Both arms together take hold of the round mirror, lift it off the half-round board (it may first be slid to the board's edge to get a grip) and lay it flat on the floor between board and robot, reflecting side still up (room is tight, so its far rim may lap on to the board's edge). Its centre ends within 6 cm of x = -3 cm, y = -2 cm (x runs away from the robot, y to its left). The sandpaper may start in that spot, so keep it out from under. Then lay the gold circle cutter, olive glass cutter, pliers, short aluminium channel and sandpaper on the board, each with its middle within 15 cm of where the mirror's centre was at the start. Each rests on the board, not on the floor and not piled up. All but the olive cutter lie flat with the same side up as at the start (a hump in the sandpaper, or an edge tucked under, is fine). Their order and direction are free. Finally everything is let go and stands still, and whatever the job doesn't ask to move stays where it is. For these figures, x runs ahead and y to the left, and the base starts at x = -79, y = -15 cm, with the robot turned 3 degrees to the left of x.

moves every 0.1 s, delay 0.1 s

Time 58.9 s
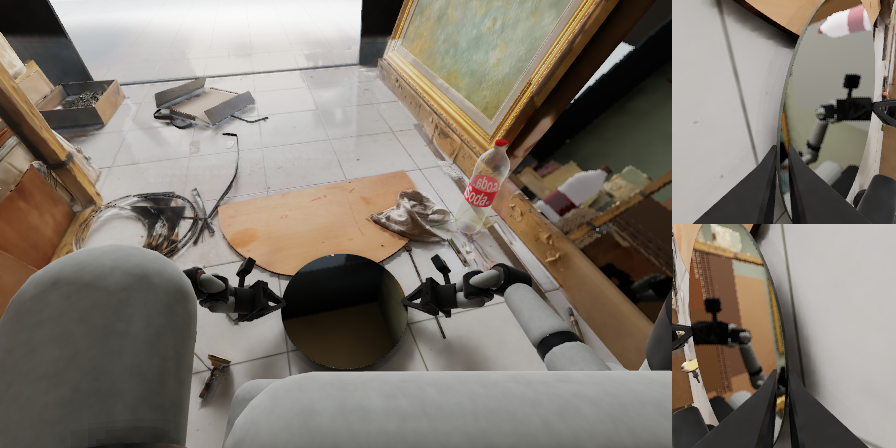C546 R544677350428564525567575500008e582599269 L466676348570565528568426502009e441598266

R496510489 L501510488
R496509490 L501510488
R496506494500499501514 L500506493501502500514
R497503497 L499504496
R499502499 L497503498
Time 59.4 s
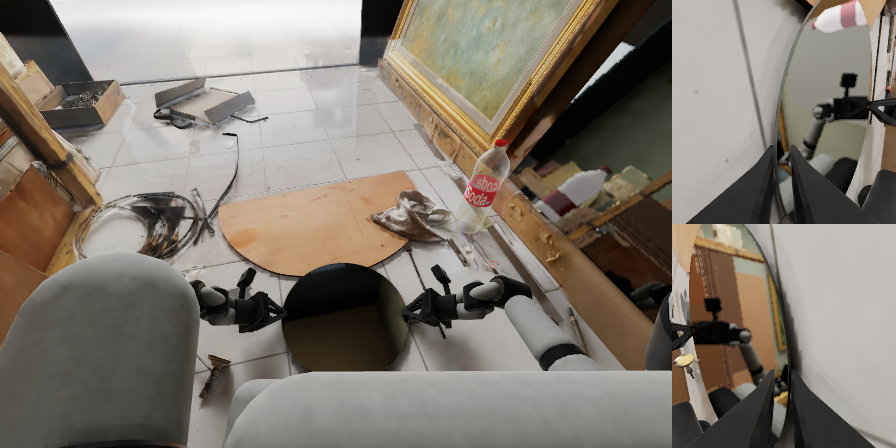C546 R544680345428565525567575500012e583601266 L467679344571565528567426502013e441599263

R502503499500500500494 L492503499500500502494
R504502499 L491503498
R505502499 L490502499
R507502500501500500506 L488502499500500502505
R509502500501501500506 L485502499500500502505
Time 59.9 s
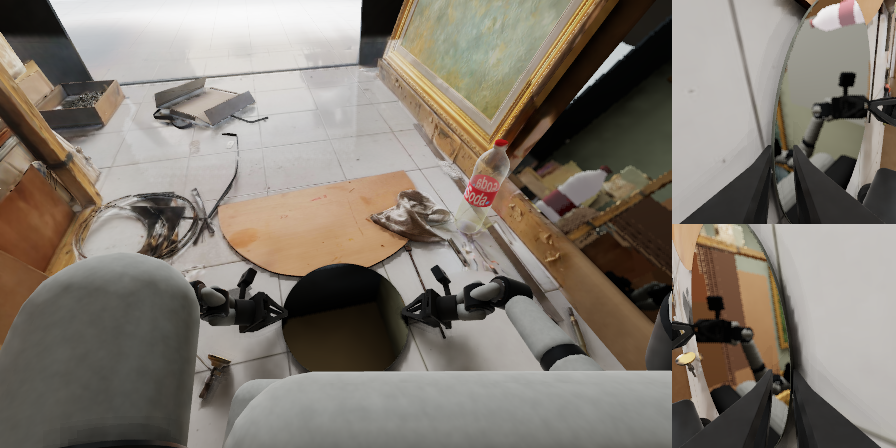C546 R543680345427564524565576500017e583600266 L467679343572564528566425501017e440599263

R512502501 L482503499
R515502502 L479504499499500503500
R515497502 L479498501500500504500
R517493502 L480494500500500504500
R515481502 L482484498499500504500
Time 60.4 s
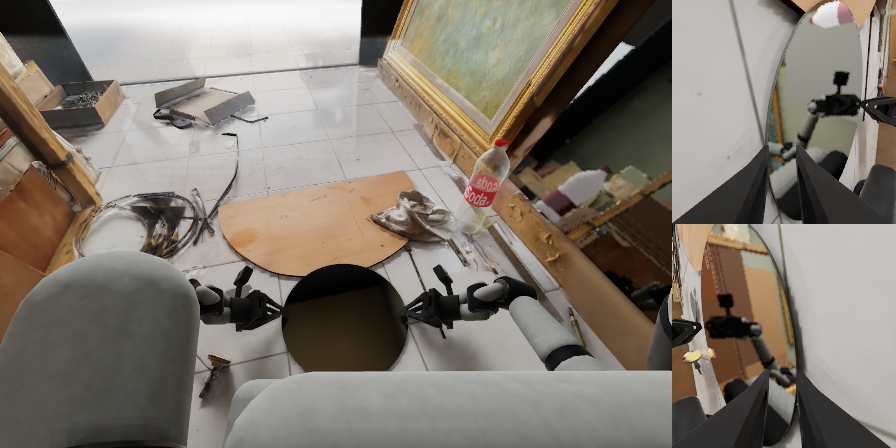C546 R544677345425561525563578501021e584600265 L466676344574562528564423500021e439598263

R514476499499500497500 L482477495498499505500
R512473497499500497500 L483473495499499505500
R512474496499501496500 L485475494499500505500
R511488496499501496500 L486491493498500505500
R509503497498501497500 L486504495498499505500
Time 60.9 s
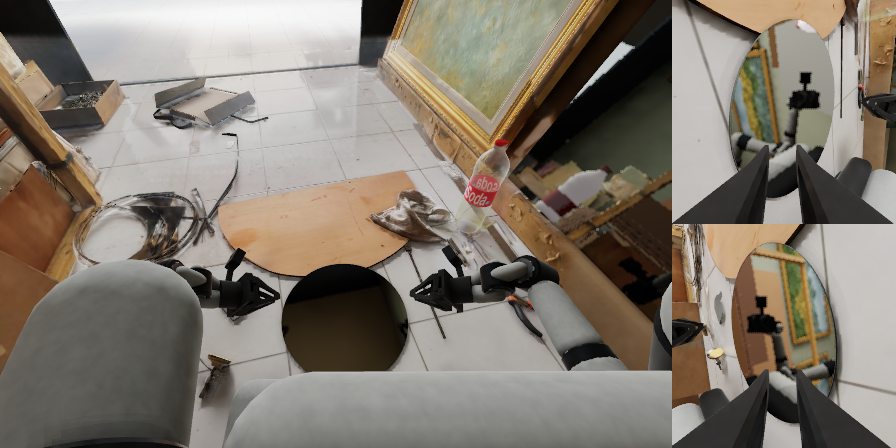C546 R546662346424560525563578502021e586600261 L464661345574561528564423499021e436598259

R509510496498501497500 L486510495498499505500
R510510497498501497500 L487510496498499505500
R510509498499501497500 L487510496498499504500
R509509498499501497500 L487510496498499504500
R507507498 L489508497499499504500
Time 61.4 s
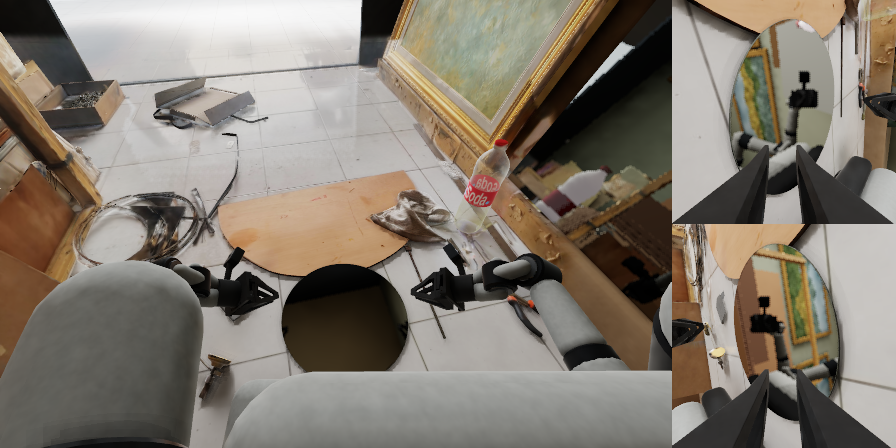C546 R546660346424560525563578502021e586601261 L463660344574562527565424499021e436598258

R506506499 L493505498
R504504499 L496503499
R502502501 L498501500
hold
hold
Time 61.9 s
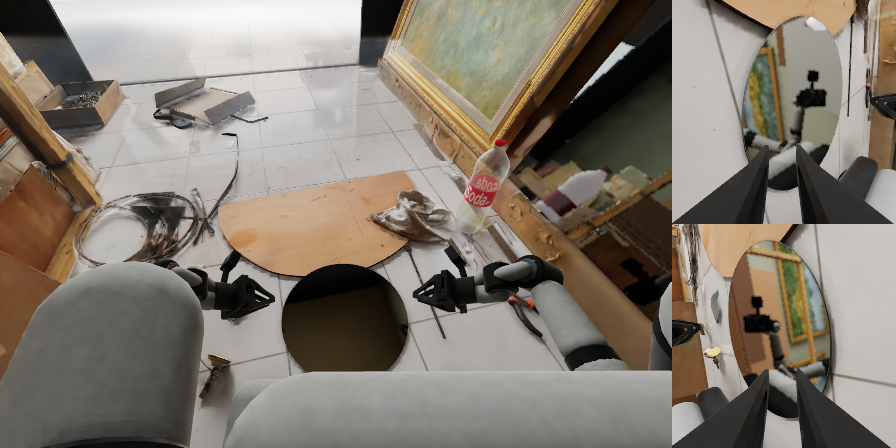C546 R547661346426562525564577502021e587601260 L461662344572564527567425500021e436598258

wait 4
L500502502e502502501
L498502508502498502500e506504502
L497502518504496504500e513508504
L496502526506494507500e520512507
L494500534508491510500e526514509
L490497539510489512500e532514511
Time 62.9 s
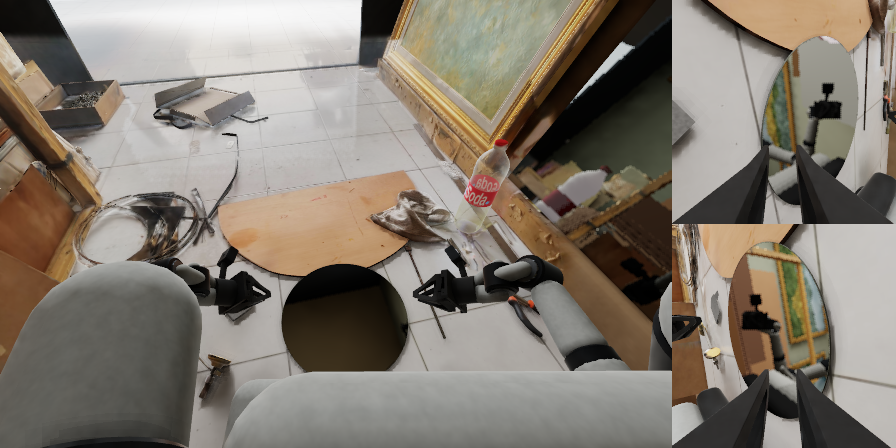C546 R547661346426562525564577502021e587601260 L457664350562570535574433502021e442601259

L486496540509487513500e537514514
L481495537508484513500e542512516
L477494533507482513500e545510518
L475494526504481513500e547506519
L475496516501479513500e548502521
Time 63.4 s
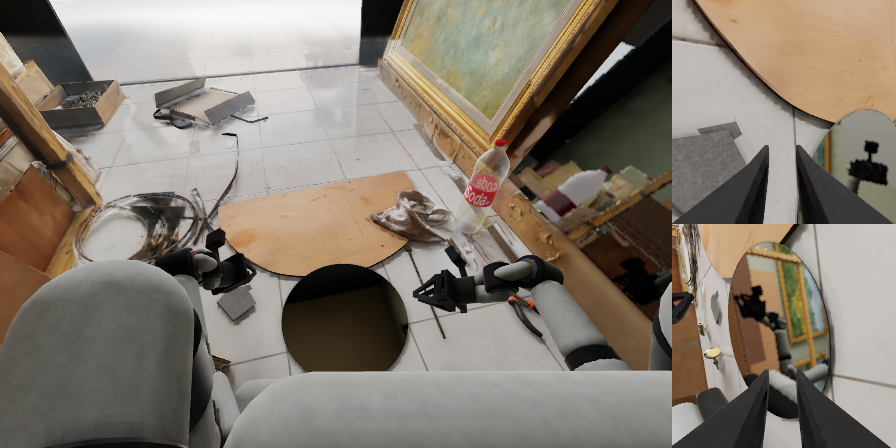C546 R547661346426562525564577502021e587601260 L443664365529578556588455518021e460606265

L477497507499478512500e550498520
L480500497496479510500e549494520
L484503488494480509500e546490520
L489504483492482508500e544487519
L496505478491484506500e540485518
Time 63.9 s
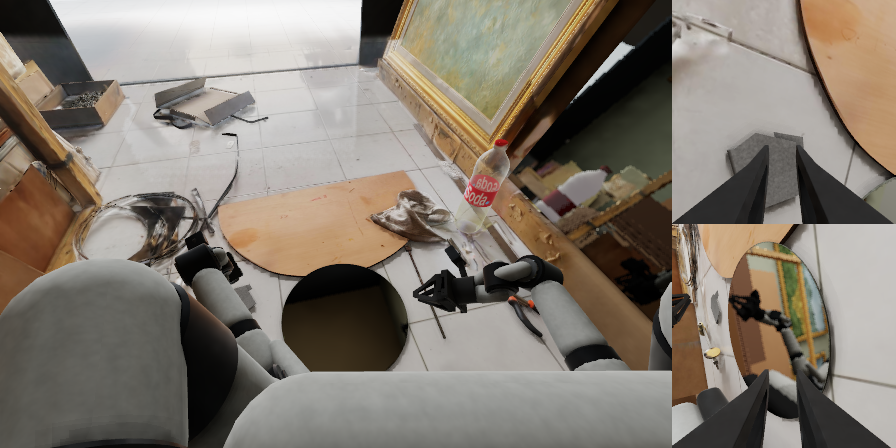C546 R547661346426562525564577502021e587601260 L428665361488585551583480553021e482604274

L502504477491486505500e535484516
L505503478491489504500e530485513
L507504481492492502500e523486511
L507502487495494501500e517489509
L506500495498496501500e511493506
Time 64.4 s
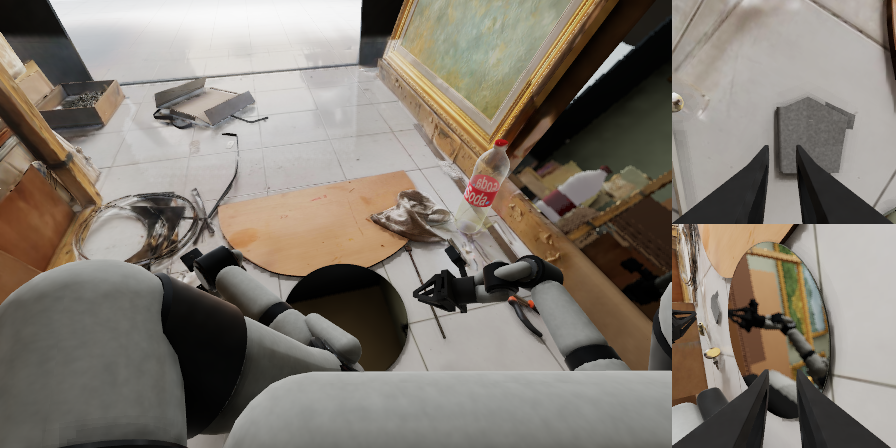C546 R547661346426562525564577502021e587601260 L427668348471591531571498571021e497598280

L505499502e505497503
L503499503
L502500503
L502500503
L503500503
L503500503
L502500503
L502501502
L502501502
L502501502
L501501502
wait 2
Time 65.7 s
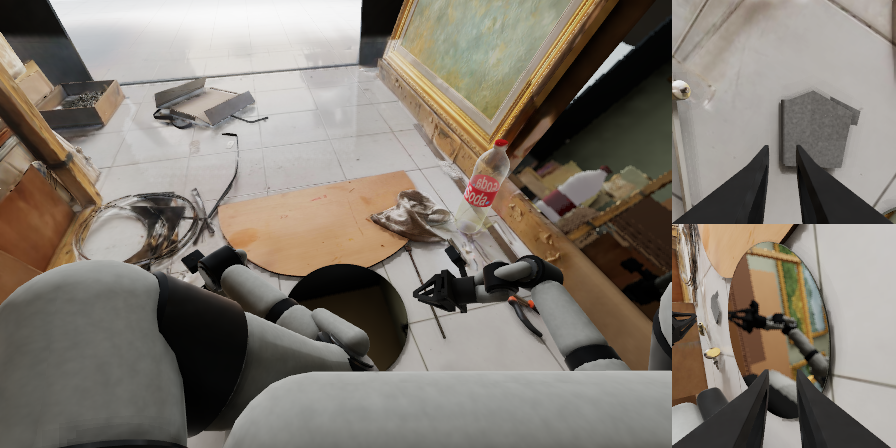C546 R547661346426562525564577502021e587600260 L428667347469591529569500573021e499596281

hold
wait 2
R509506500501500496500e504499500
R536518500503499487500e516491499
R572529499506496475500e531480499
R603530498508492466500e542469499
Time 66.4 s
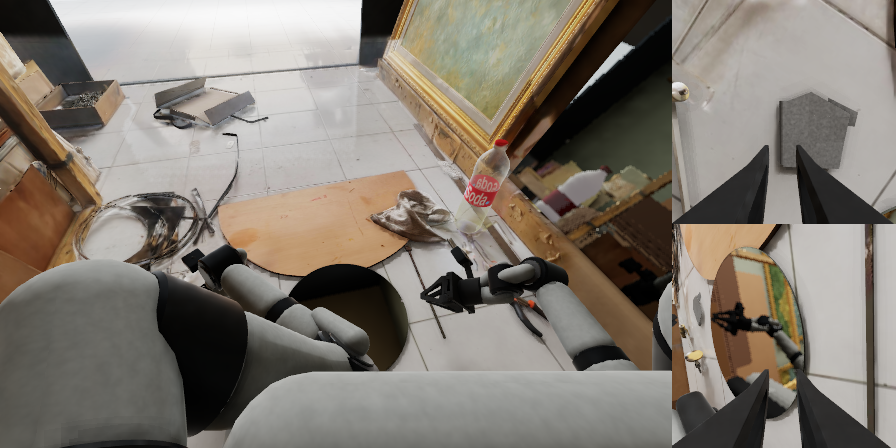C546 R553664346431567527570571503021e589599260 L428667347469591529569500572021e499596281

R624517499510487462500e546460500
R629501498509483462500e544455500
R619489495507481465500e538454500
R593483493503482473500e529460500
R557486493500488484500e517474500
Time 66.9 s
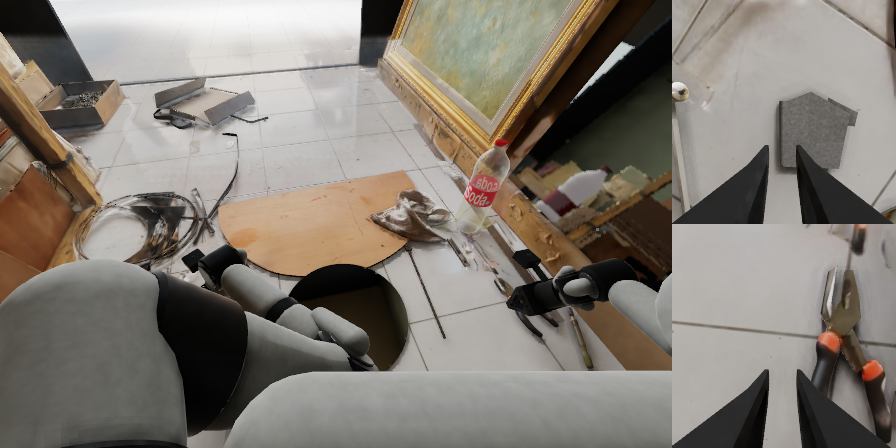C546 R609672345476592531594514530021e609581259 L428667347469591529569500572021e499596281

R523493496500495493500e507489500
R500501497
R495504497
R496505497
R496504497
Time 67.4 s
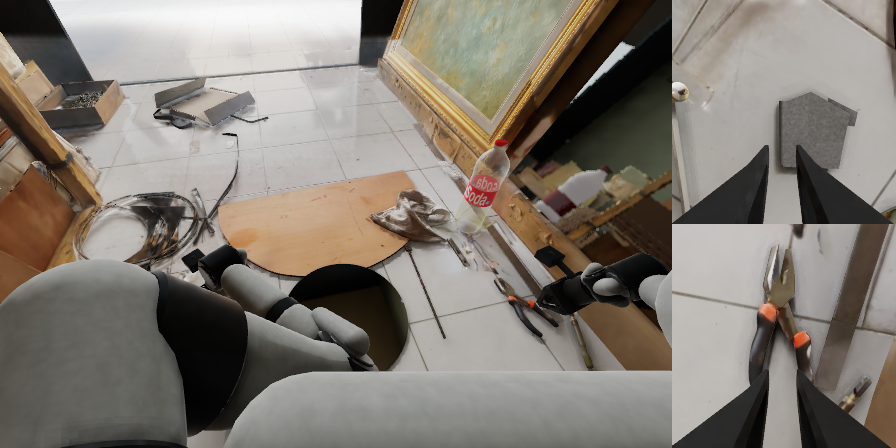C546 R625667344488595530592499540021e614573259 L428667347469591529569500572021e499596281

R496504497
R497504497
R498502499
hold
hold
R499505500499499501511 L500505500500500500505
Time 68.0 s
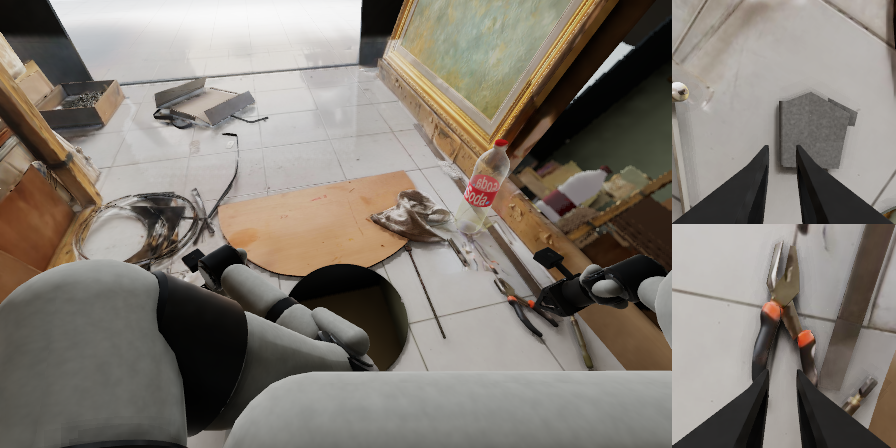C546 R625668343488595529592500540021e613574259 L428667347469591529569500572021e499596281

R499508500499499501511 L499510500500500500505
R499509502500499500518 L498512499499500499509
R502507503501499499513 L495512498499500500506e488510494
R501508503501499500519 L495510500500500501508e488511493
R501509502500499500512 L496511499499501501506
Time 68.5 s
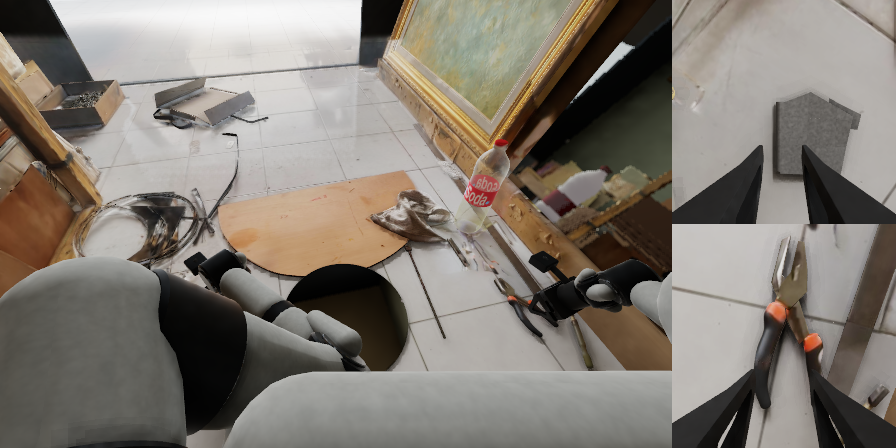C546 R624671343487595529591500541046e612575260 L428671349470591530569498573031e496597281

R501509502500499500518 L498516496499501500508
R501507503500499500512 L497514497499500500506
R501507503500499500519 L495511497499499501506
R501508503500499500513 L496509500
R501509503500499500515 L497508501
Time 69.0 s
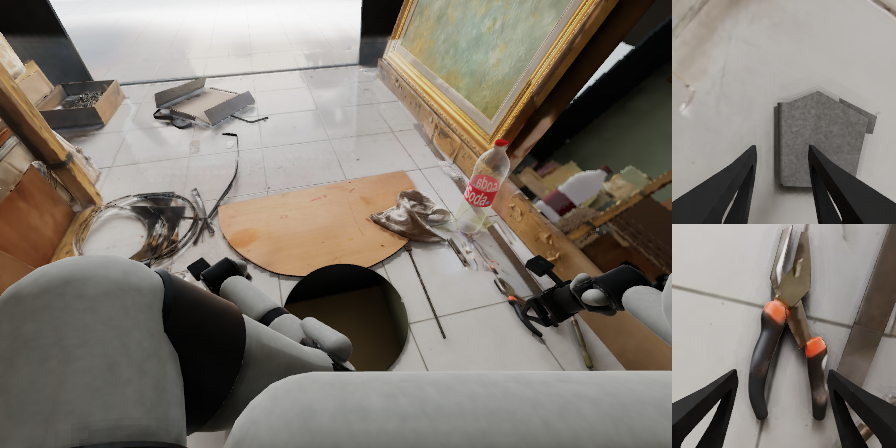C546 R624676343486595528590500543074e610578262 L427677348470591529569500572042e493598280

R500509502500499500508 L497509499
R500509502500499500505 L497509498
R500510503 L497508499
R501511503 L496507500
R499511503 L496508500
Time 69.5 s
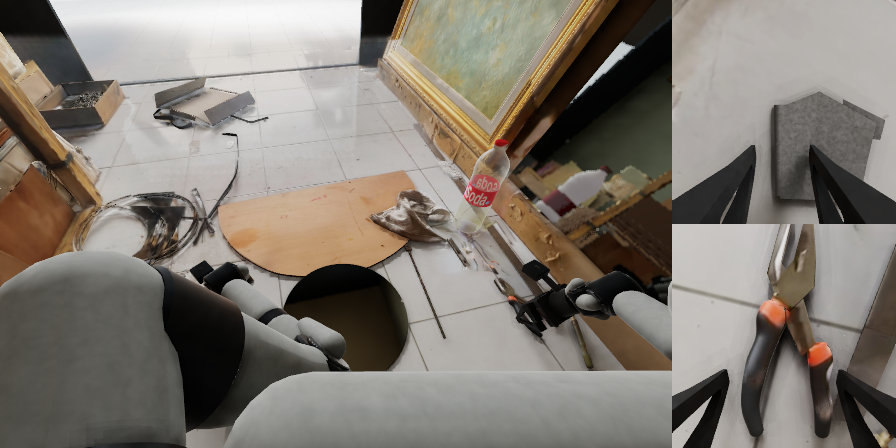C546 R624681344486595528590500544085e607580264 L427680349470591529569499572042e492598281

R499506503500500500492 L497505499500500500492
R500502502500500500492 L498505496499500500492
R500501502500500500483 L499504495499500500483
R501501501500500500483 L499504495499500500483
R500501501500500500483 L499504495499500499483
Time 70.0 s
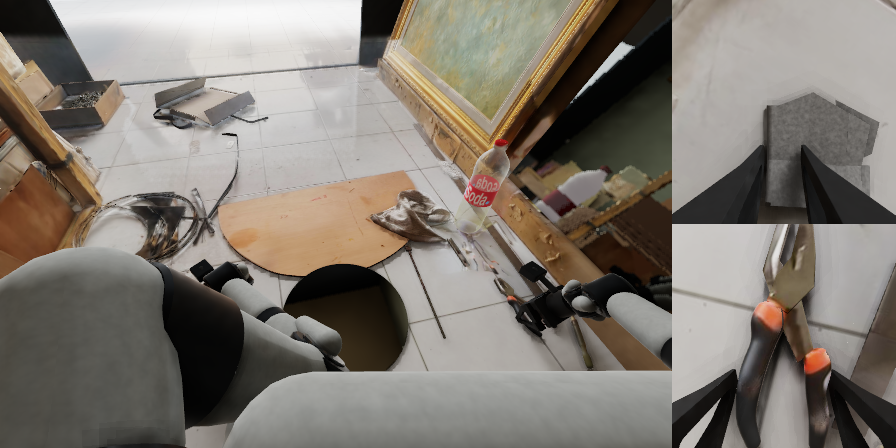C546 R624682344486595528590500544068e605582265 L427681350470590530569499572024e490598282

R499501500500500501483 L499504495499500499486
R499501500500500501492 L500504496500500500489
R500501500500499500492 L501503498500500500492
R500501500500500500492 L501504497500500499492
L502503498500500499495
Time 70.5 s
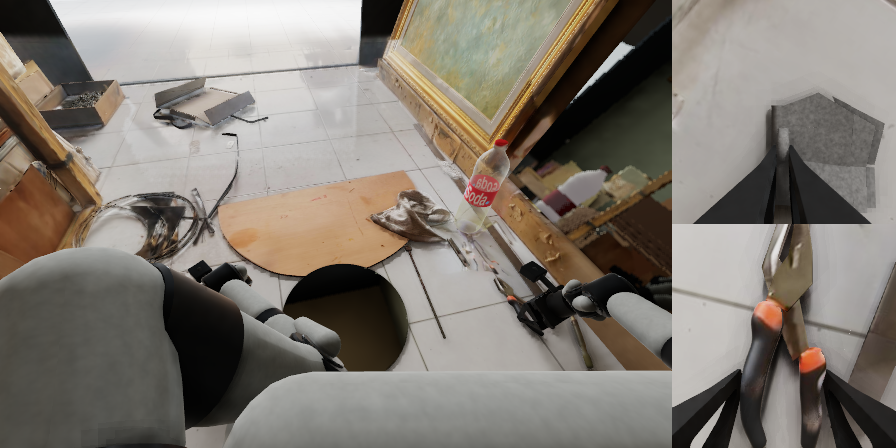C546 R624682344486595528590500544064e605582266 L426681349469590530569500572008e490598282

L501503498
R500497500 L501496498
R500493500 L501489498
R502487500 L503477498
R504482500 L504464504
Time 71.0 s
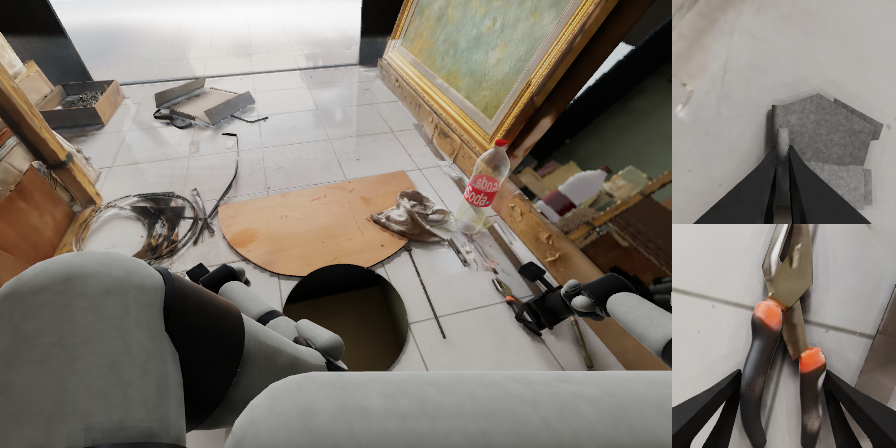C546 R622682344484595527590502544064e606581265 L426679346470591528569500573008e492599280

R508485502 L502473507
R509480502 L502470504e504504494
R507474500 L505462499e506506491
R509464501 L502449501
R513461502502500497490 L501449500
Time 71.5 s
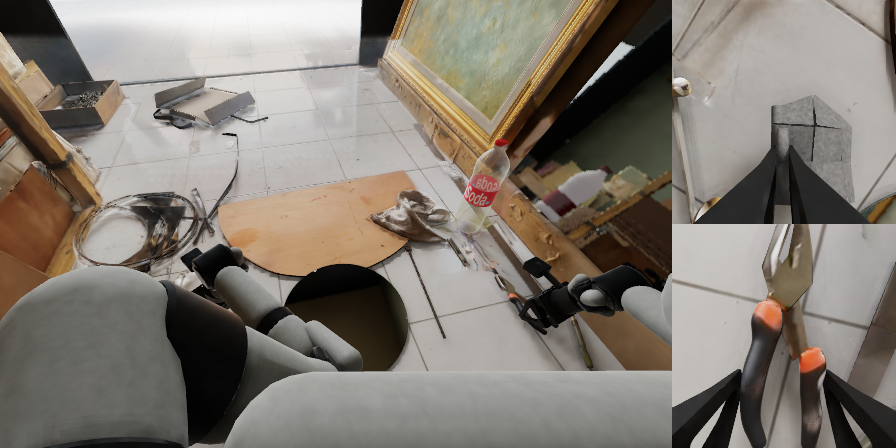C546 R621674342483595526590504544064e611576261 L429662346471591529569499572008e496600277

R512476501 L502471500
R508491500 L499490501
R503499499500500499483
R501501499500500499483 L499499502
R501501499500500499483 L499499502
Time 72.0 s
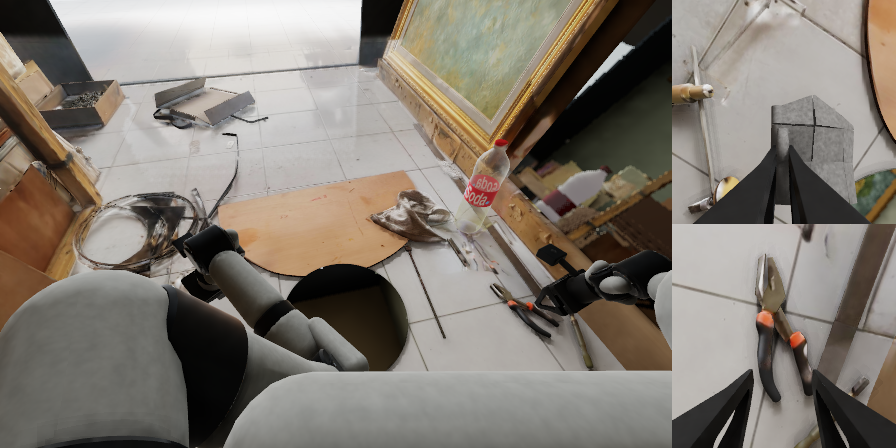C546 R625665343485595528590501544041e615570259 L429652346470591530569499572008e497600277

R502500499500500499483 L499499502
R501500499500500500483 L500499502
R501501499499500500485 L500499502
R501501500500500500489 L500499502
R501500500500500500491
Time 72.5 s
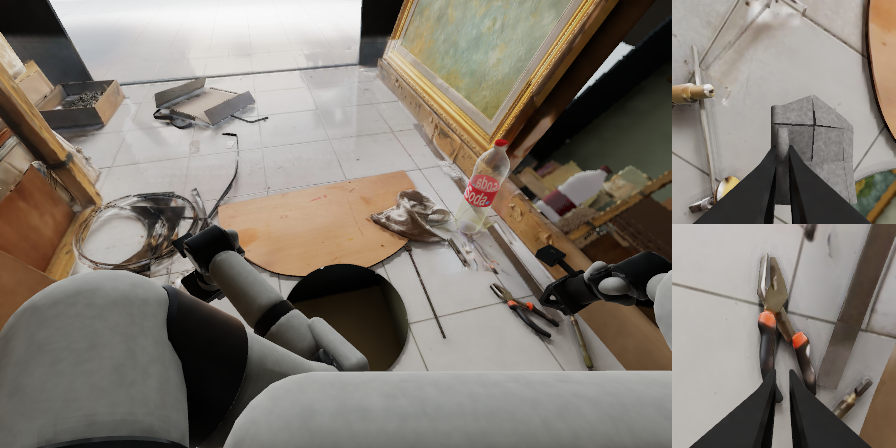C546 R625665343485595528590501544006e615571259 L429652346470591529569499572008e497600277

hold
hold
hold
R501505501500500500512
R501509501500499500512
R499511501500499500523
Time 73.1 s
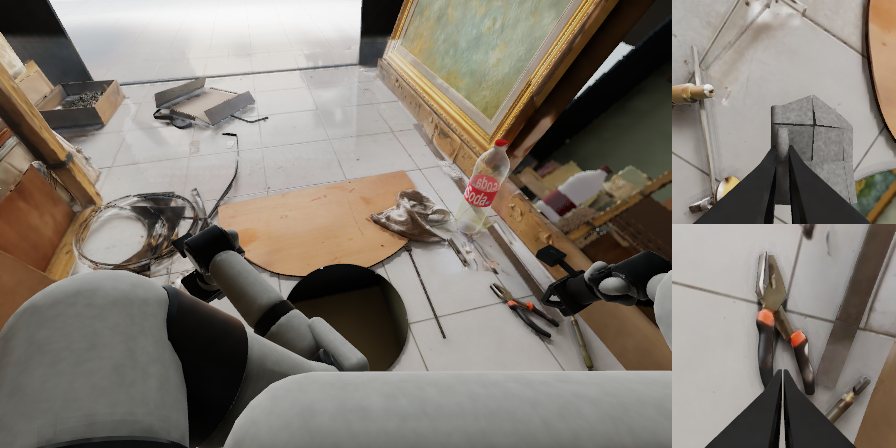C546 R625665343486595528590500544001e615571259 L429652346470591529569499572008e497600277

R496512501500499501514
R497511502500499501520
R499510502500499500514
R499510502500499500520
R498511502500498501513
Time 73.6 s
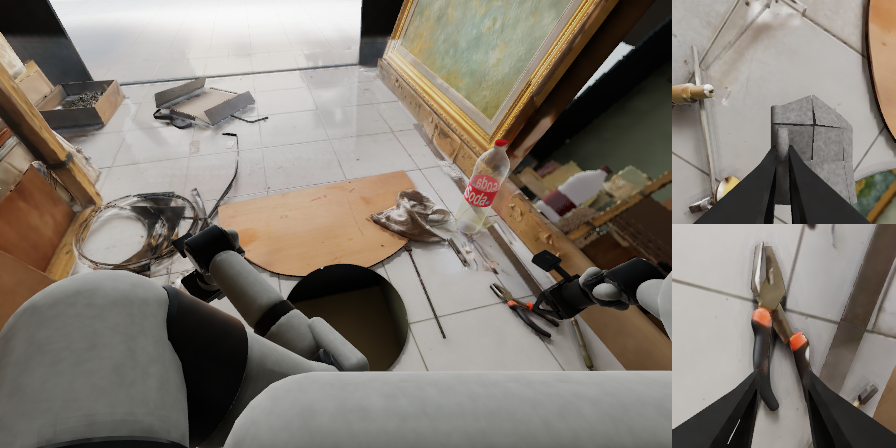C546 R626670343486595528589500545038e613574260 L429652346470591529569499572008e497600277

R498511502500498501520
R498511502500499501514
R497511502501499501520
R497511502501499501513
R497511501500499500516
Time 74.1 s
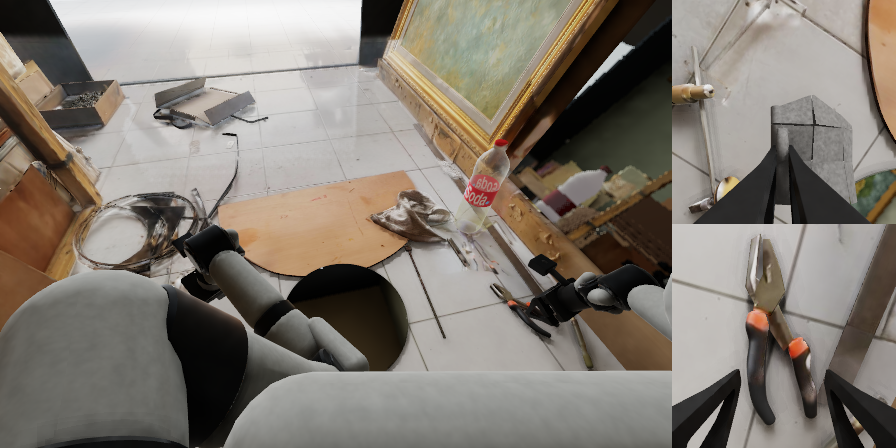C546 R626675344485595528588500547069e610577262 L429652346470591529569499572008e497600277

R497511501499499500510
R497511503500499501507
R497510503
R497508502
R497507502
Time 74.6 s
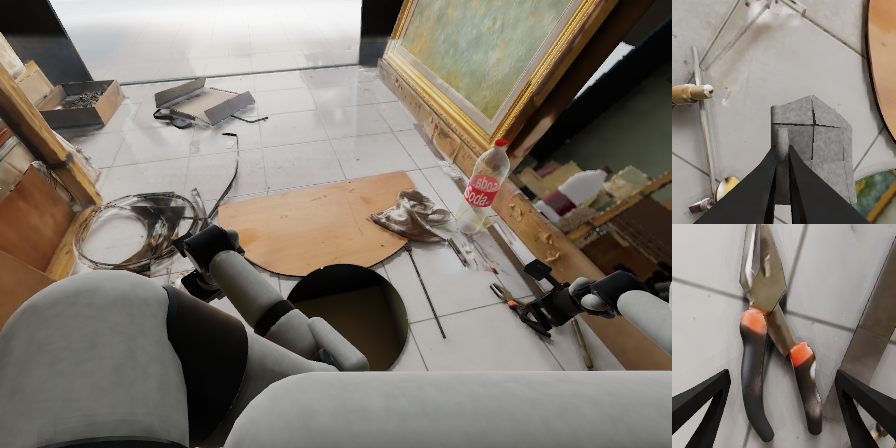C546 R625680344485595527588500548083e607580264 L429652346470591530569499572008e497600277

R498508502
R498508502
R498505502
R498502503501499501492
R498501502500499500492
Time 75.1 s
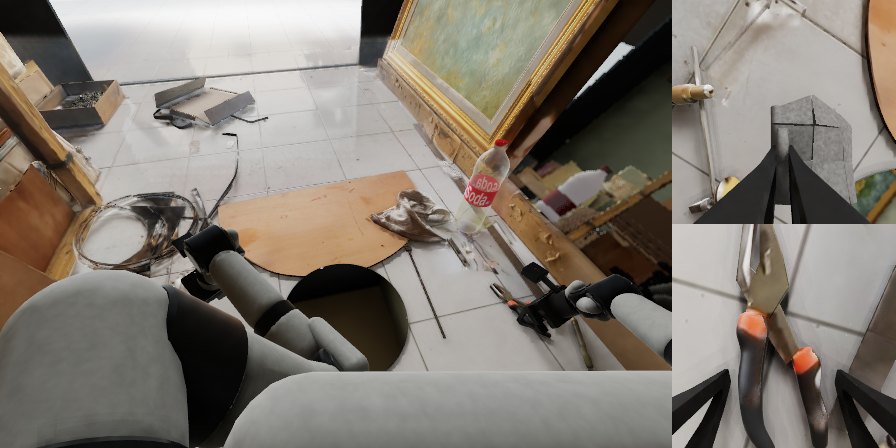C546 R625682344485595527588500548082e606581266 L429652346470591530569499572008e497600277

R499501501500500500483
R499501501500500500483
R499501501500500500483
R499501501500500500483
R500501501500500500492
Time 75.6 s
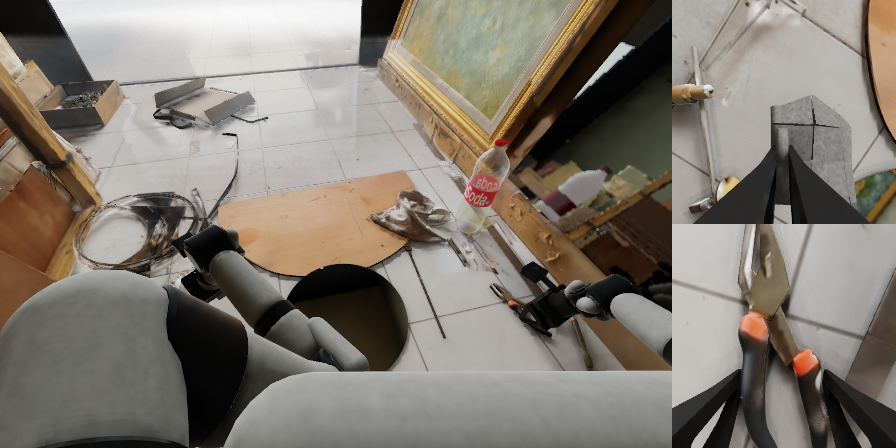C546 R625682344485595528588500548063e605581266 L429652346470591530569499572008e497600277

R500501501500500500492
R500501500500500500492
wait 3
R500498500
R500494500
R501493498
R501490500
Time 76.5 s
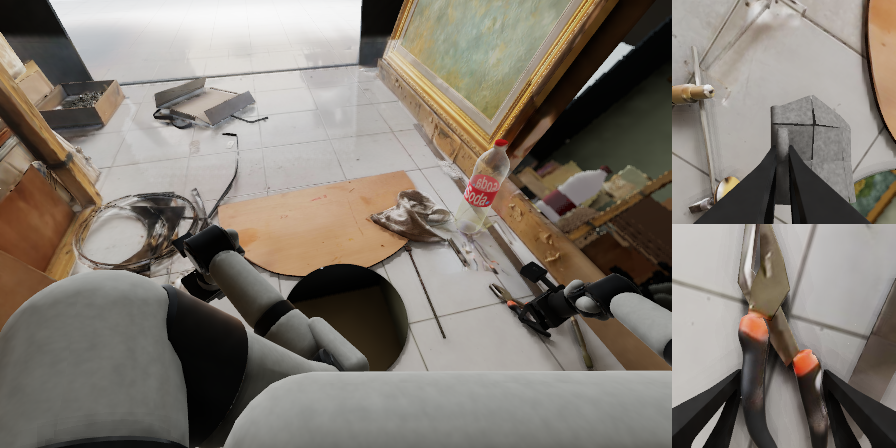C546 R624682344484595527588501548063e606581266 L429652346470591530569499572008e497600277

R503484501
R503480500
R504477498
R505475497
R506473498
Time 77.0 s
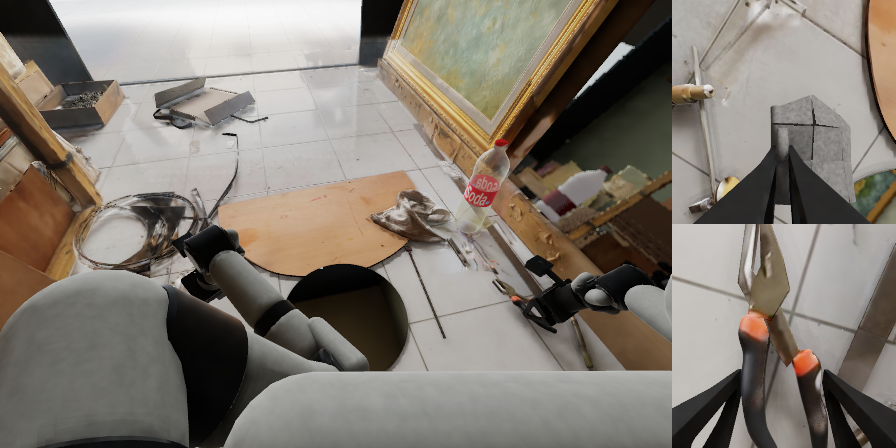C546 R623674343483595526588502548063e611576262 L429652346470591530569499572008e497600277

R507472500
R507482501
R504493501
R502499500
hold
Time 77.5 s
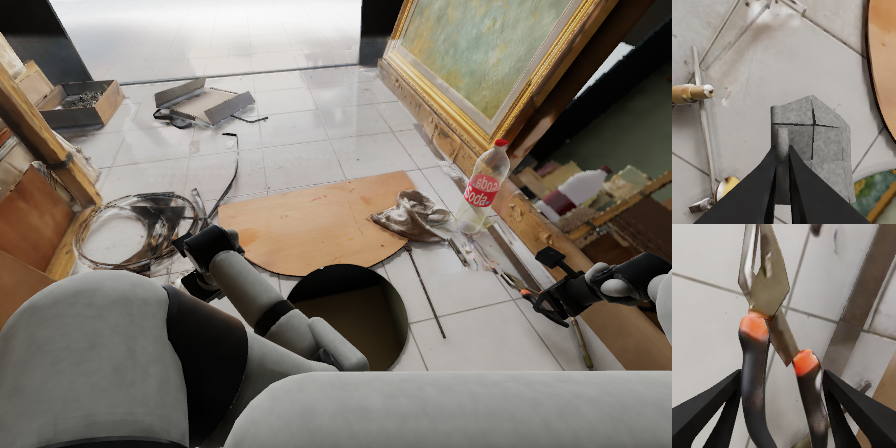C546 R625666342484595526588502548063e615570259 L429652346470591530569499572008e497600277

R501498502
R501498503
R500498502
R501498502
hold
hold
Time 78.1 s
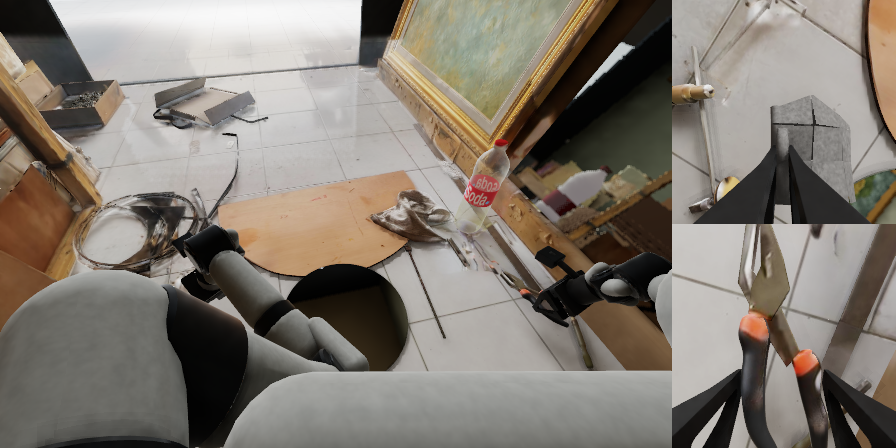C546 R625665343484595527588501548063e615570259 L429652346470591530569499572008e497600277

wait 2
B504503498
B508505497
B513507495
B516508495
B517508495
B518508494
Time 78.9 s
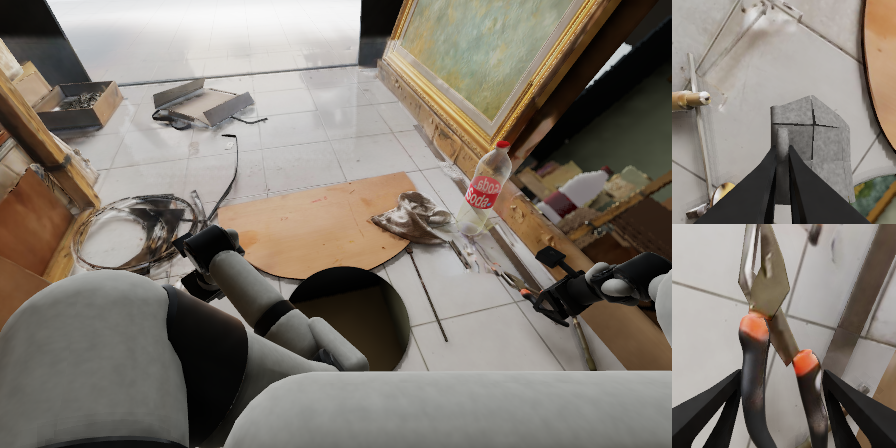C545 R629666347484595527587501549063e619571263 L433653349470591529569499573008e502601280

B518508494
B518508495
B517508494
B517508494
B517508494
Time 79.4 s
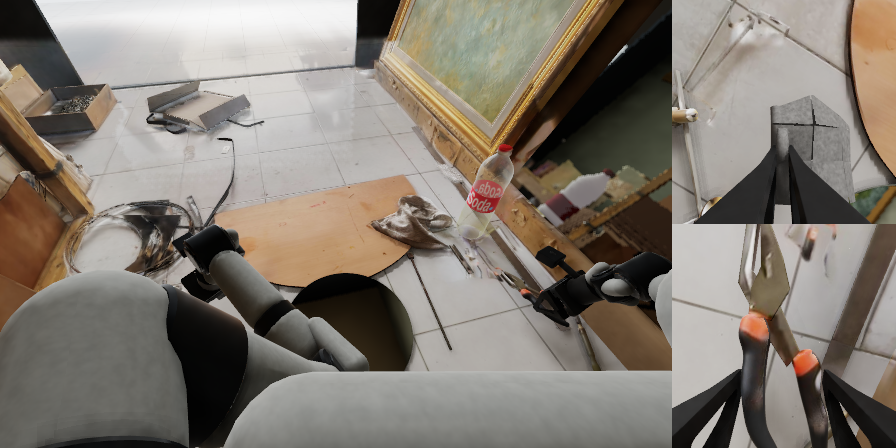C545 R622666344484595527588501547063e611571260 L426653349470591530570499572008e494600279

B517508494
B518508495
B518508495
B518508494
B517508494
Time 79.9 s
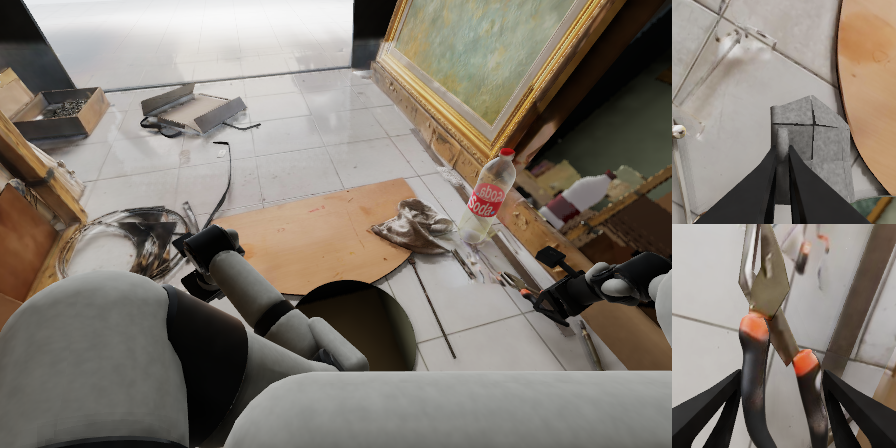C546 R621667341484595527587501549063e612572257 L425654342470591529568499573008e494602273

B517509494
B517509494
B517508494
B517508495
B517508495
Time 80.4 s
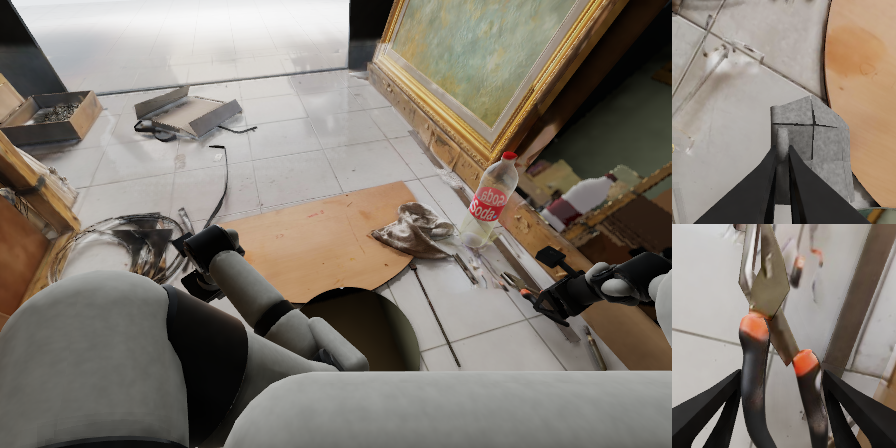C546 R626668341484595527587501548063e616572258 L429654344470591529569499572008e498602275

B517508494
B518508494
B518508494
B518508494
B518508494
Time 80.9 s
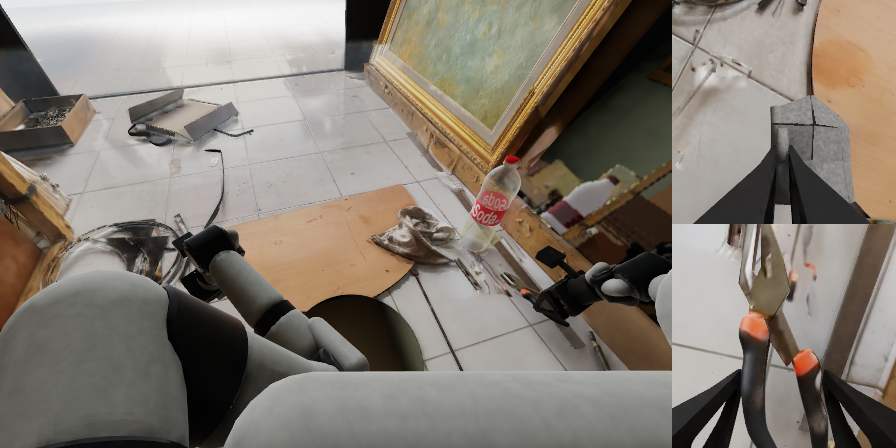C546 R626664341484595527588501548063e615568258 L430650346470591530570499572008e498598276

B517509494
B517509494
B517509495
B513506496
B508504498
